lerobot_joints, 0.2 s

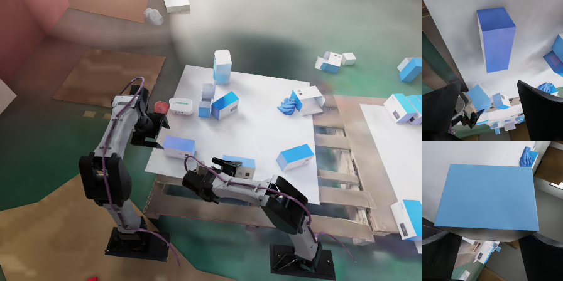R joints 66 122 85 -54 61 -8, 283 -38 193, 79 -36 -49, 50 -6 86, 79. L joints 4 101 94 -72 9 -81, 363 265 273, 20 -14 -97, 97 -10 22, 86. Camera -121 41 1025, 55 4 -84, 10 -100 2
{"right_j1.pos": 65.9, "right_j2.pos": 121.7, "right_j3.pos": 85.5, "right_j4.pos": -54.1, "right_j5.pos": 60.6, "right_j6.pos": -8.5, "right_grip.pos": 91, "left_j1.pos": 3.8, "left_j2.pos": 100.5, "left_j3.pos": 93.7, "left_j4.pos": -71.9, "left_j5.pos": 8.6, "left_j6.pos": -80.5, "left_grip.pos": 99}

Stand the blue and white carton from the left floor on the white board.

{"right_j1.pos": 61.5, "right_j2.pos": 120.9, "right_j3.pos": 80.2, "right_j4.pos": -42.0, "right_j5.pos": 63.7, "right_j6.pos": -19.9, "right_grip.pos": 72, "left_j1.pos": 3.8, "left_j2.pos": 100.5, "left_j3.pos": 93.7, "left_j4.pos": -71.9, "left_j5.pos": 8.6, "left_j6.pos": -80.5, "left_grip.pos": 100}
